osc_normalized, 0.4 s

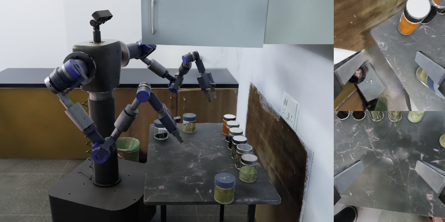R 520 -218 183, 47 28 -83, 44 -90 -5, 90. L 540 434 187, 42 -9 -90, -17 -98 1, 89. Camera 989 -1673 873, -33 88 -34, 94 35 0

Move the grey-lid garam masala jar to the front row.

[-0.174, 0.684, 0.001, 0.098, -0.133, 0.360, -0.98, -0.255, 0.242, -0.006, 0.018, 0.069, 0.108, -1.00]
